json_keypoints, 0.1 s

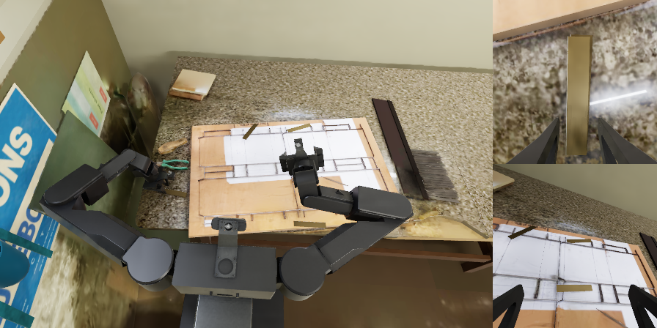R 423 -225 293, 93 -1 -38, 10 -95 28, 99. L 380 315 34, -4 -35 -94, -99 11 1, 36. Camera -184 -46 1088, 56 1 -83, 5 -100 2
{"right": {"points": [311.6, -223.4, 338.4, 416.5, -168.0, 276.1, 428.8, -281.9, 309.8]}, "left": {"points": [385.5, 356.5, 146.0, 352.3, 317.8, 33.8, 408.5, 311.7, 33.5]}}

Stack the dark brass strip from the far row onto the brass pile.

{"right": {"points": [311.6, -223.4, 338.4, 416.5, -168.1, 276.1, 428.7, -281.9, 309.8]}, "left": {"points": [390.4, 332.1, 188.9, 360.8, 291.4, 76.2, 418.1, 287.1, 77.4]}}
